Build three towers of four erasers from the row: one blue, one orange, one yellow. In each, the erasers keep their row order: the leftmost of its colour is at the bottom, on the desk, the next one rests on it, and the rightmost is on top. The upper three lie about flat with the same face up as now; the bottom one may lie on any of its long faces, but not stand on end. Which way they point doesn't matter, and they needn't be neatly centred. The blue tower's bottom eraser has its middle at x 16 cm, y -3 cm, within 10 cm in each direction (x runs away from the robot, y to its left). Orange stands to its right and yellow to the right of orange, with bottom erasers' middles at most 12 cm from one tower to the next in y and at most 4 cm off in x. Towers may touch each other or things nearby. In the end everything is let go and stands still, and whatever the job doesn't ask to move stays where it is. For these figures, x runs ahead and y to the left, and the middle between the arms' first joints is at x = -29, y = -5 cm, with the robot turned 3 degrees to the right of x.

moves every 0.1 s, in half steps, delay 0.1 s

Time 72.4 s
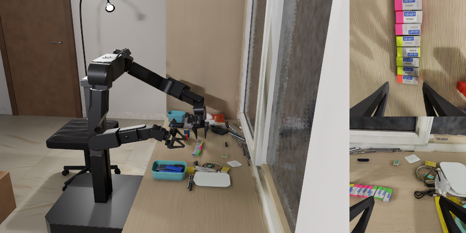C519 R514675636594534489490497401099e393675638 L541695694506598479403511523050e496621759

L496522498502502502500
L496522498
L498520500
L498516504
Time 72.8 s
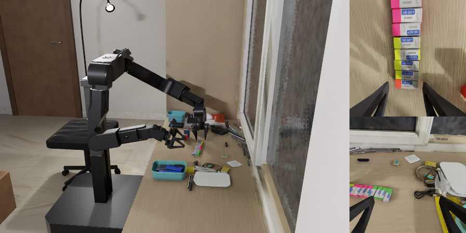C519 R514675636594534489490497401099e393675638 L541697693506598480404511524050e496621757

L498512504
L498508502
L498506500
L498506500
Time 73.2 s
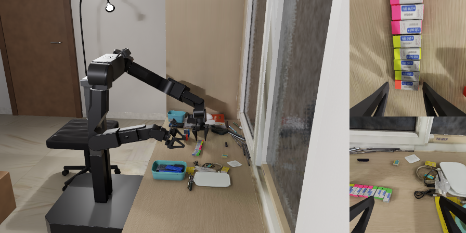C519 R514675636594534489490497401099e393675638 L541698694506598480403510524050e496621756

L498506500
L498504500
L498504500
L498504500
L498504500
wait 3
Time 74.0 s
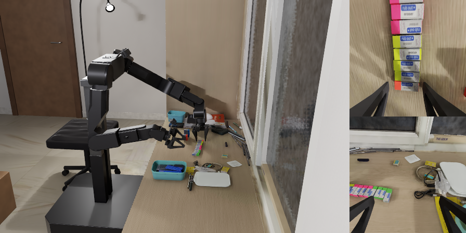C519 R514675636594534489490497401099e393675638 L541699694506598480403510524050e496621756

hold
hold
L500500500500500500476
L500500500500500500476
L500500500500500500487
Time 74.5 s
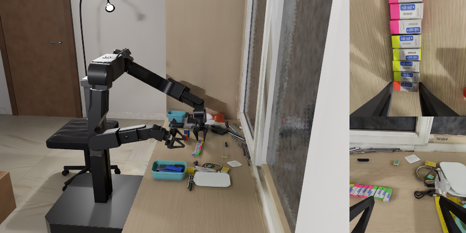C519 R514675636594534489490497401099e393675638 L541699694505598480403510524036e496621756

L500500500500500500493
L500498500500500500493
L500500500500500500493
L501498506
L504496516
L508486519
L515476522
L519462524
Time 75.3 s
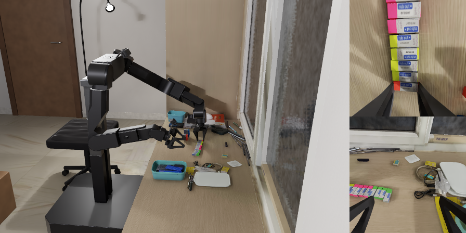C519 R514675636594534489490497401099e393675638 L540699694504598481404509525033e496621756

L523452522
L512442515496498496490
L497440508496498496490
L473446513
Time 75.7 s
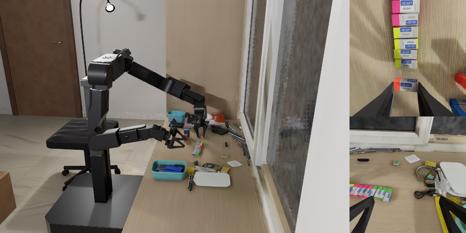C519 R514675636594534489490497401099e393675638 L541692697504598483403508524033e497620761

L455452513
L437468513494504499490
L435476514494504499490
L437482513
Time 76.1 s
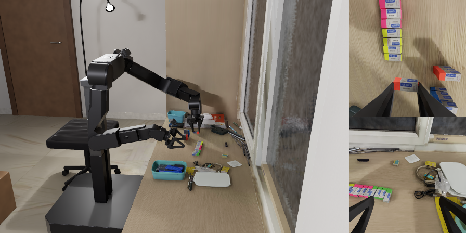C519 R514675636594534489490497401099e393675638 L532686699505598482403509523033e494624771

L445488512
L457492513
L467496512
L477498513
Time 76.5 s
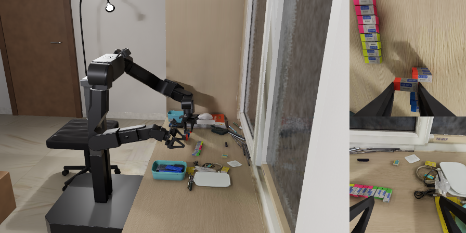C519 R514675636594534489490497401099e393675638 L522686699505598481404510524033e490628778

L482500514
L486500516e499490522
L490498515e501486522
L494502519
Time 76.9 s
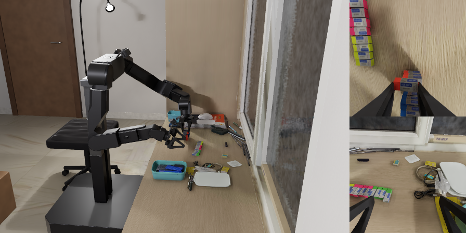C519 R514675636594534489490497401099e393675638 L517687700505598480403509523033e488630780

L499500512
L500504514
L500504514502500498504
L500504514502498498490
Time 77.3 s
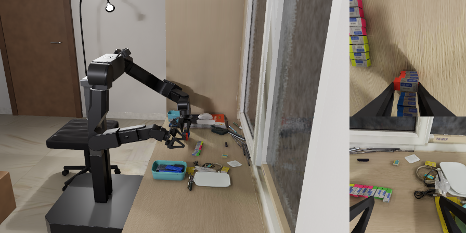C519 R514675636594534489490497401099e393675638 L517688700505598480403510524033e488630781

L502500514502498498493
L500498514500500500493e503488512
L502496514500500500493e503486512
L506494517
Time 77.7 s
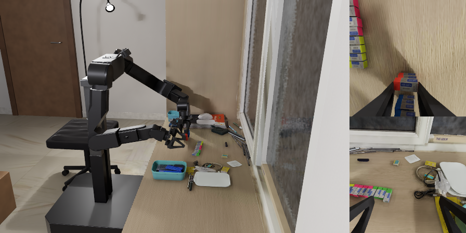C519 R514675636594534489490497401099e393675638 L516690700505598480403510524033e488630781

L509490509
L504492502
L500494500
hold
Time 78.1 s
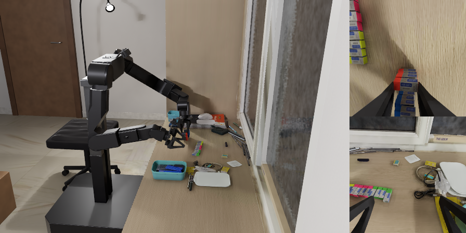C519 R514675636594534489490497401099e393675638 L516689701505598480403510524033e488629782

hold
hold
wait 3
L500506500500500500507
L500512500
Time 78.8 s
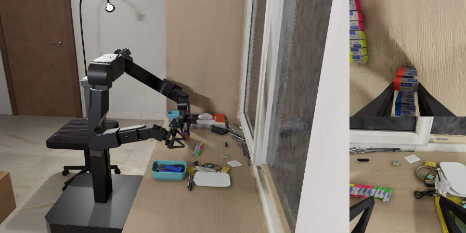C519 R514675636594534489490497401099e393675638 L516689701505598480403510524033e488629782

L500512502502500500525
L500510504502500500525
L500508502502500500516
L500508502
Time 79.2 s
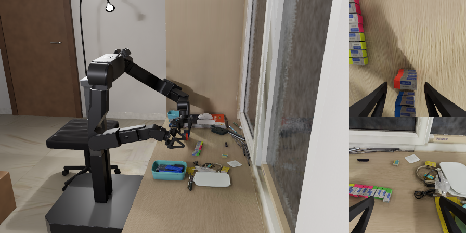C519 R514675636594534489490497401099e393675638 L516689701505598479403510524056e488629782

L500508502
L500508502
L500506500
L502492500
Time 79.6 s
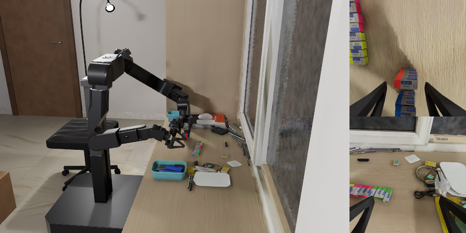C519 R514675636594534489490497401099e393675638 L516689701506598479403511524057e488628782

L502478498
L515464486
L532450480
L553460472
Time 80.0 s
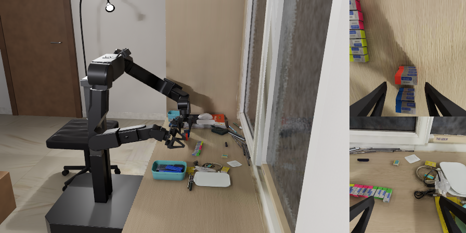C519 R514675636594534489490497401099e393675638 L517686702505598481403509524057e490627781

L560478459e532462446
L561498457e529470434
L564510464
L557526471502498500493
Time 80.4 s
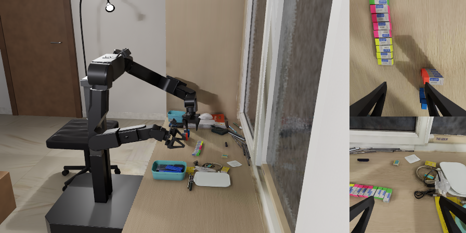C519 R514675636594534489490497401099e393675638 L529683696505598479404511525057e495621773

L546528477502498500493
L534520480502498502495
L526518485
L520516484
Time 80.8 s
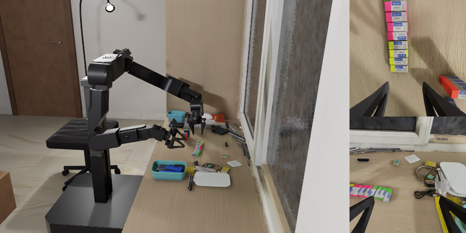C519 R514675636594534489490497401099e393675638 L536688693505598480404510524050e497619763

L513514486
L511512487
L508506485
L506506485
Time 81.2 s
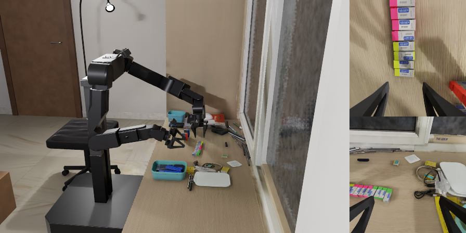C519 R514675636594534489490497401099e393675638 L539692692505598481403509524050e497618759

L505506487
L503508488
L503506488
L498502486
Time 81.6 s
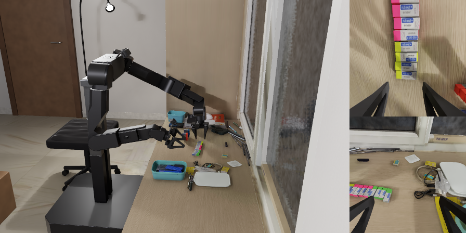C519 R514675636594534489490497401099e393675638 L540694692505598481403510524050e498618757

L498496486
L498496486
L496496486
L496494486
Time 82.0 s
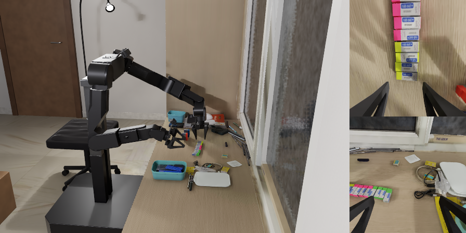C519 R514675636594534489490497401099e393675638 L540695692505598481403509523050e498618756

L499494488
L499496492
L500496496
hold
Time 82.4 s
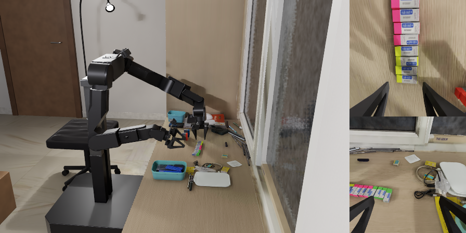C519 R514675636594534489490497401099e393675638 L540694690505598481403510524050e498618755

hold
L500508500
L500514500
L498518500500502500500
L496522502
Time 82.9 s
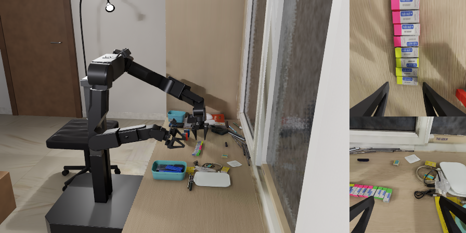C519 R514675636594534489490497401099e393675638 L540695690505598480404510525050e498618755

L496522504
L496522504
L496520502
L494518503
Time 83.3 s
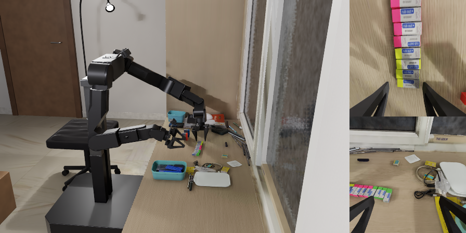C519 R514675636594534489490497401099e393675638 L541697690506598479404511525050e497618753

L494514503
L492512503
L492512503
L492512503
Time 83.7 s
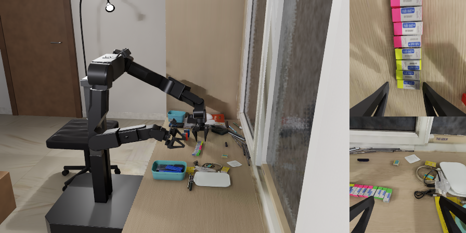C519 R514675636594534489490497401099e393675638 L541697690506598479404511525050e497618753

L494510503
L498504502
hold
hold
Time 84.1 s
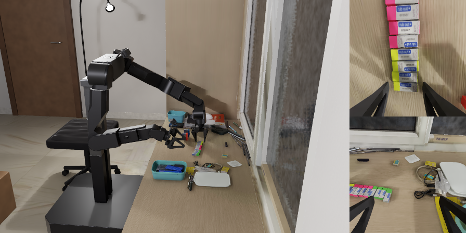C519 R514675636594534489490497401099e393675638 L540699690505598480404510525050e497619753

L500500502500500500476
L500500500500500500476
L500502500500500500488
L500500500500500500493
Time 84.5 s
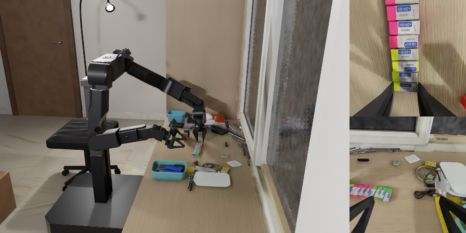C519 R514675636594534489490497401099e393675638 L540699690505598480404510525033e497618753

L500500500500500500493
L500500500500500500493
L501498508
L504496516
L508486519
L515478522
L519464524
L522452520
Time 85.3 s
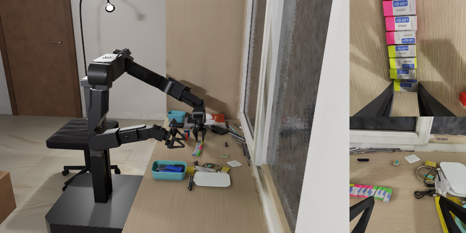C519 R514675636594534489490497401099e393675638 L539698692504598481404509526033e497618754

L501454506
L477462497
L451476492
L432490490496500500490
